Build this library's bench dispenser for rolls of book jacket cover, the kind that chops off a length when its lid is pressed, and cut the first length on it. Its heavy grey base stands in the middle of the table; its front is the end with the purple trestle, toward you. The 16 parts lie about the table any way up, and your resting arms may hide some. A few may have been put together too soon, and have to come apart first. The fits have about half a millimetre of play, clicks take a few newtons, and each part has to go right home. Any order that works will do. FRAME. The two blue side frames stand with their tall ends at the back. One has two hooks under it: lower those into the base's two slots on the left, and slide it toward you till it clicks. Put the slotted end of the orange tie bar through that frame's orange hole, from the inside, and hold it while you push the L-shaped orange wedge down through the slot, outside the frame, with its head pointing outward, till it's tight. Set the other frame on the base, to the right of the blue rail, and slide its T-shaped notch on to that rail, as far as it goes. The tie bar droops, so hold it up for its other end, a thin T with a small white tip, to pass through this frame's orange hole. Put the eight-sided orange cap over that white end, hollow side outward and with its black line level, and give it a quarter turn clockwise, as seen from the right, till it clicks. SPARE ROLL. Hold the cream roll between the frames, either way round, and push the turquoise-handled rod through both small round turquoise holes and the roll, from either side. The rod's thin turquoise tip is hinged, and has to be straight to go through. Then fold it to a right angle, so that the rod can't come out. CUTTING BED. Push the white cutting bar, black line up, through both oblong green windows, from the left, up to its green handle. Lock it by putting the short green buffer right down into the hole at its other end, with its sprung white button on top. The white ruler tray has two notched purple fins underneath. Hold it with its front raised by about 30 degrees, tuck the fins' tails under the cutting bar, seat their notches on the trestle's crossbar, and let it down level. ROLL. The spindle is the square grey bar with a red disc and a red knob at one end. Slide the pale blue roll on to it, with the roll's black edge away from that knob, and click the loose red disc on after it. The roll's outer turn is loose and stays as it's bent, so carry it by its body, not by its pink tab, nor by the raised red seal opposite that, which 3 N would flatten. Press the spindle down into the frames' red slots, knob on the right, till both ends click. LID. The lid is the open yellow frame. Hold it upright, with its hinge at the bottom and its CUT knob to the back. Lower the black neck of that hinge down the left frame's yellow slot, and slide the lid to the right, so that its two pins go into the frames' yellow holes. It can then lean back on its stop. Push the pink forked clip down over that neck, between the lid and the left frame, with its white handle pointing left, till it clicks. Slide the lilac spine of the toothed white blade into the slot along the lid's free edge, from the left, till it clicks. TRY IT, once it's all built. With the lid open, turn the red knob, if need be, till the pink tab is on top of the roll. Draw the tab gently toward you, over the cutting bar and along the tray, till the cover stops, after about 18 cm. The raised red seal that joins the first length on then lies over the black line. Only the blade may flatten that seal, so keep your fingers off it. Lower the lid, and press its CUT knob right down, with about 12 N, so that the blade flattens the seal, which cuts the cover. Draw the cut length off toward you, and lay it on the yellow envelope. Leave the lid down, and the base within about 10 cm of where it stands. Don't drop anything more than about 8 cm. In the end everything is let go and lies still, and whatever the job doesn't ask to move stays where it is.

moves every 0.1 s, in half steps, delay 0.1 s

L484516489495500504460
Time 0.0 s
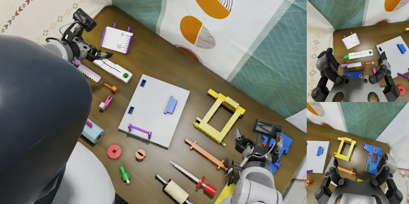C571 R582731307527556578594501467121e510725210 L458728387554559560573503432121e380722289

L467530477490498507460
L454540469487498510460
L452544466486498511460
L454542469487496512470
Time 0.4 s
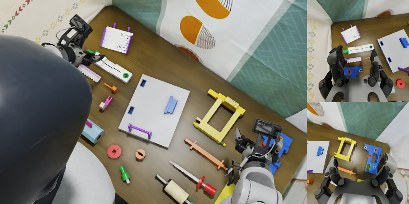C571 R582731307527556578594501467121e510725210 L451736381549567556573502432061e377721285

L456540468486498511485
L451542469486498511500
L453542471488496511500
L453542468487498510500
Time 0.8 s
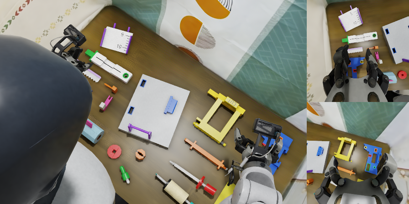C571 R582731307527556578594501467121e510725210 L442744375543576550575501433047e373719281

L452544466486498511500
L451542469487496512500e466486488
L453540468486498511500e463484491
L453544465486498511500
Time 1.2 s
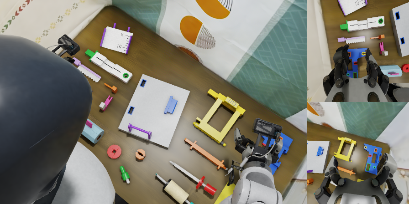C571 R582731307527556578594501467121e510725210 L433753368536583542575500434047e368717277

L453542468487498512500
L454542469487498512500
L458536474487498510500
L465532477489498508500e469484499
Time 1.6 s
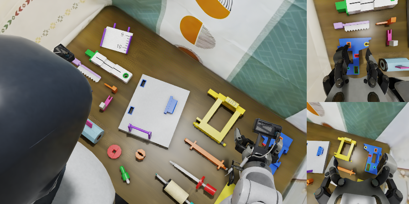C571 R582731307527556578594501467121e510725210 L424761362529589534576500436047e363714275

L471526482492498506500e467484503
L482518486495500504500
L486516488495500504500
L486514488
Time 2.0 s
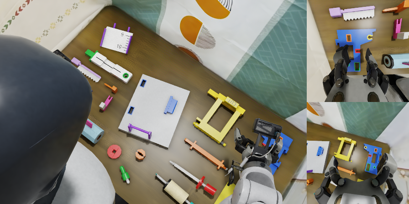C571 R582731307527556578594501467121e510725210 L420765359526592531577500436047e359712274

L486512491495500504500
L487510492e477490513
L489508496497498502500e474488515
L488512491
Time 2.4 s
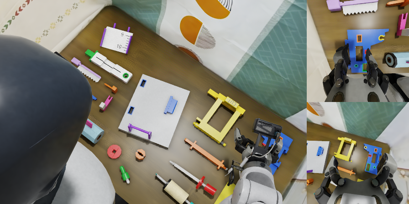C571 R582731307527556578594501467121e510725210 L418767358524593529577499437047e357711275

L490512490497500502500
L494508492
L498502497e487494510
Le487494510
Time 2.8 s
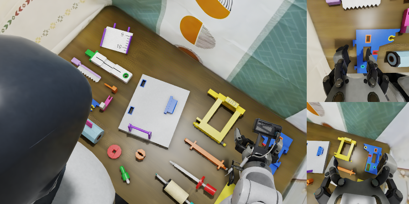C571 R582731307527556578594501467121e510725210 L416768357523593528578499437047e355710275

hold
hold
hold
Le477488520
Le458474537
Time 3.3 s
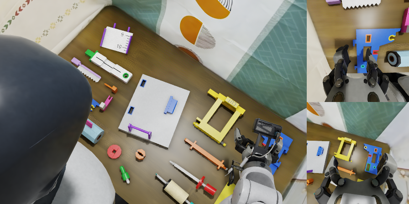C571 R582731307527556578594501467121e510725210 L417768356523593528578499438047e352708278

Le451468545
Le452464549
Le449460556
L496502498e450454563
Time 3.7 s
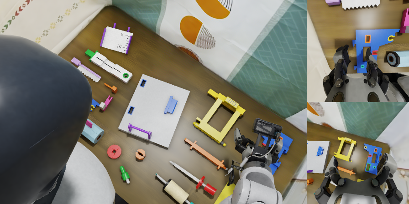C571 R582731307527556578594501467121e510725210 L417768357523593528578499437047e345703285

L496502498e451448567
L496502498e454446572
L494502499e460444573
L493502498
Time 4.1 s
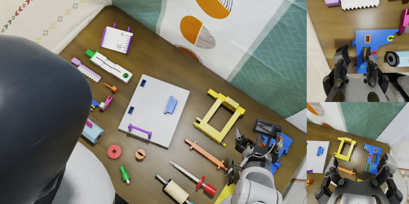C571 R582731307527556578594501467121e510725210 L417768356524593528577499437047e338697293

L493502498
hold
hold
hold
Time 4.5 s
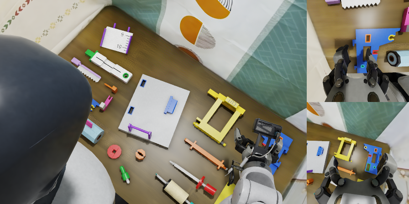C571 R582731307527556578594501467121e510725210 L416768356523593528577500437047e336693297

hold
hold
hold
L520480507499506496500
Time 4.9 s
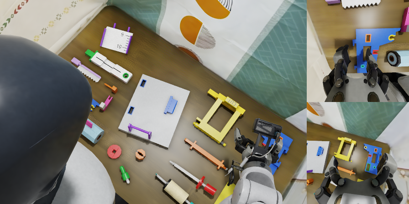C571 R582731307527556578594501467121e510725210 L416768356523593528578500437047e336693299

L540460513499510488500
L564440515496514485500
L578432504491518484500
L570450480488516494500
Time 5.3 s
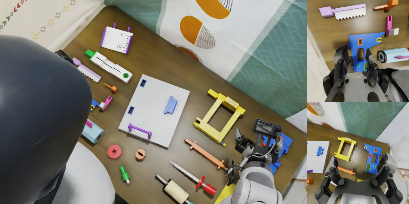C571 R582731307527556578594501467121e510725210 L428759356534592519570489430047e338694303

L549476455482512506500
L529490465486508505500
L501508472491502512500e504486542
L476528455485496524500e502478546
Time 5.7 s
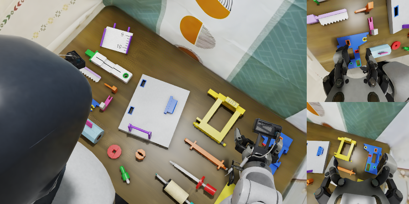C571 R582731307527556578594501467121e510725210 L433757348529595508568485429047e342696311

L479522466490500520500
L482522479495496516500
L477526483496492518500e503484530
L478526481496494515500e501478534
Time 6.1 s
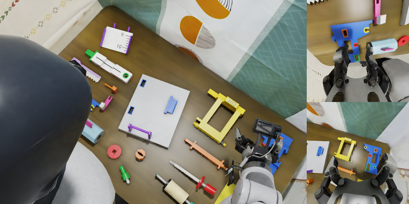C571 R582731307527556578594501467121e510725210 L428762341515599502573490432047e343694317

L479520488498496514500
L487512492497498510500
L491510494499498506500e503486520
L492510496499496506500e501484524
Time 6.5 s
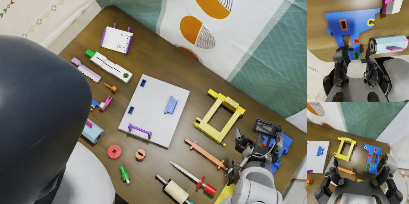C571 R582731307527556578594501467121e510725210 L425765339508600501575494434047e344692321

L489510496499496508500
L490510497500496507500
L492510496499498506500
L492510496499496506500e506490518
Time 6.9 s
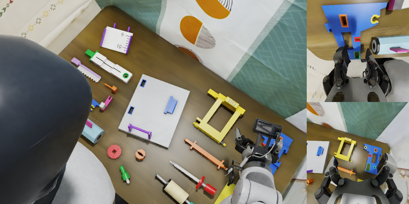C571 R582731307527556578594501467121e510725210 L423768337503600500577498436047e344690324

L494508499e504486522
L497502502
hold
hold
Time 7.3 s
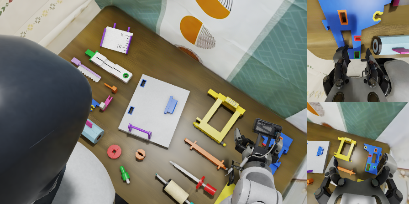C571 R582731307527556578594501467121e510725210 L423769337501600500577499437047e345689326

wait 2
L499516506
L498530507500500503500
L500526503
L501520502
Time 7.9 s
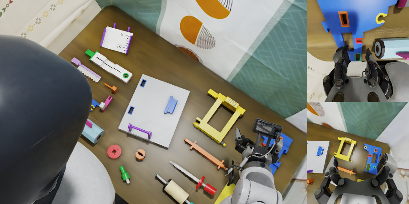C571 R582731307527556578594501467121e510725210 L422773338500600500578500437047e346691326

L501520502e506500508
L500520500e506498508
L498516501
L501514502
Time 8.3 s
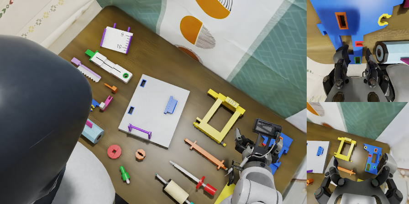C571 R582731307527556578594501467121e510725210 L422776338500600500578500437047e347691326

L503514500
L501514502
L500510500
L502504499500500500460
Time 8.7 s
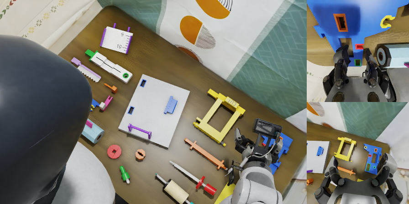C571 R582731307527556578594501467121e510725210 L422779338500600500578500437047e347692326

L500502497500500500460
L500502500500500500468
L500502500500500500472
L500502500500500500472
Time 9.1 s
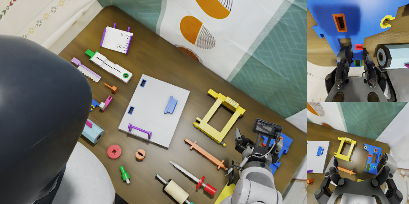C571 R582731307527556578594501467121e510725210 L422779338500600500578500437029e347692326

L500502500500500500472
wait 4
R491508514500492500500 L500486500
R480516530500484500500 L500472500
R471524545498476501500 L504446502
R467526550498470501500 L508430507
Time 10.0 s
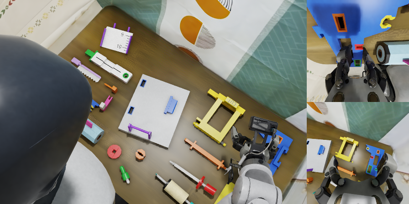C571 R578734312518557580597501477121e512725211 L422774337499600499578500437029e346690327

R478518537500478500500 L509444508
R479520536499480498500 L519448508497500490490
R472524546499474498500 L529438508491498482490e486464515
R475520539498480501500 L525448513495498486490e490466517
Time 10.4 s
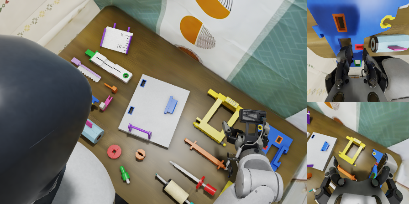C571 R572738321504557582600500496121e517724214 L425762337506600495578492438029e344686329

R476520541498480501500 L532452516494498482490
R469524549500472500500 L547448512487496472490
R478520537500478500500e542484509 L535460516490496480490
R483516530500484500500e541482501 L536464518490494480490
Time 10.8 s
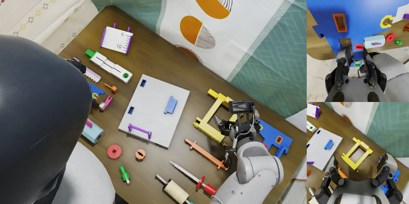C571 R566742329490557582599501511121e523722219 L432753340520597488577477441029e343682330

R482520529497482500500 L551458514484494472490
R487512520497488500500 L557458519482494466490e499504496
R499500508 L556464521482492466490e504512495
Re524486482 L553472520483492468490
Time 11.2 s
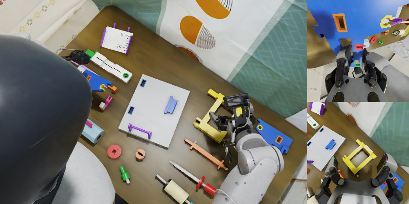C571 R564745333484558580598500519121e528720219 L443745342541588477571453448029e343684329

Re527484477 L556474518483492468490
R502506496 L556480518481492469490
L559482518480494467490
L559484518482492466490
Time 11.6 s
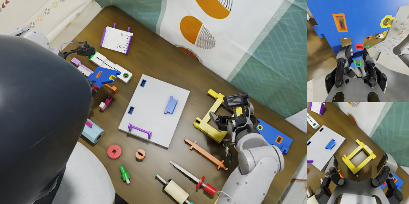C571 R564745333484558580598500519121e531718217 L455741345561572468560431459029e347692326

Re521486482 L557484519482492466490
Re524484479 L556490518480494467490
R502502496 L557494519480494467490
L559500515480492467490
